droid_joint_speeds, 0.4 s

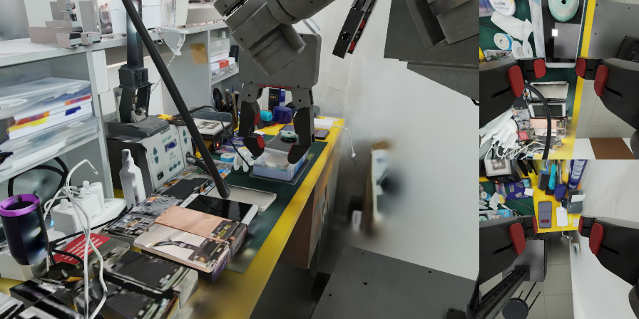R joints 102 66 75 116 -25 55 -4, 293 -437 270, 31 2 -95, 1 -100 -2, 106. L joints -149 -115 165 -77 -55 111 -7, 326 44 74, -1 4 -100, -100 -3 1, 46. Camera -9 860 438, 43 -81 -39, -88 -47 0

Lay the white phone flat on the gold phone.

[0.00, 0.00, 0.00, 0.00, 0.00, 0.00, 0.00, 0.00, 0.20, 0.00, -0.04, -0.06, 0.22, 0.06, 0.04, 0.66]
